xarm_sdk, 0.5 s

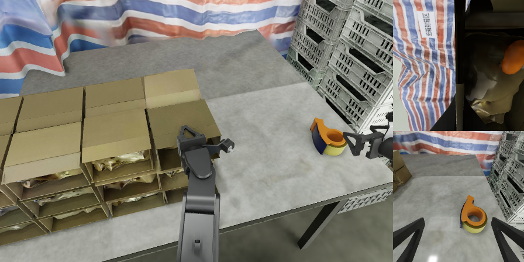R 442 -217 217, 94 3 -33, 3 -100 -2, 99. L 532 313 291, 100 0 -3, -3 -1 -100, 3. Camera 53 410 800, 66 -18 -73, -27 -96 -1
right.set_servo_cartesian([442.4, -216.5, 216.7, -177.0, -70.4, -1.3])
right.set_gripper_position(844)
left.set_servo_cartesian([532.3, 312.9, 290.8, -91.5, -0.4, -90.1])
left.set_gripper_position(22)

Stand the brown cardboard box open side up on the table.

left.set_servo_cartesian([521.2, 296.6, 324.6, -90.5, 0.0, -90.7])
left.set_gripper_position(0)
